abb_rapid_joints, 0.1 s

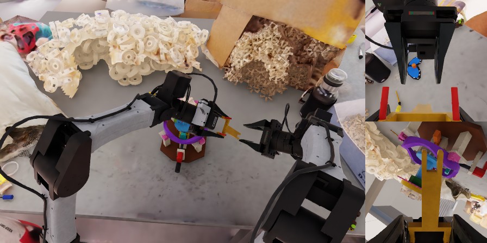R joints -26 99 74 -58 -64 65, 360 -239 189, 44 78 -43, -85 21 -49, 45. L joints -32 115 91 -12 56 62, 361 -164 213, -7 -94 -33, -85 23 -48, 57. Camera -48 -95 761, 60 7 -80, 12 -99 0
T_ROB_R: MoveAbsJ [-26.0,99.3,74.0,-58.0,-64.1,64.6], vmax, fine, tool0;
T_ROB_R: g_MoveTo 44.6;
T_ROB_L: MoveAbsJ [-32.4,115.5,90.8,-11.9,56.4,62.4], vmax, fine, tool0;
T_ROB_L: g_MoveTo 56.9;

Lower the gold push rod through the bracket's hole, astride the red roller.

T_ROB_R: MoveAbsJ [-27.7,100.1,75.4,-63.0,-65.3,60.9], vmax, fine, tool0;
T_ROB_R: g_MoveTo 44.9;
T_ROB_L: g_MoveTo 47.1;
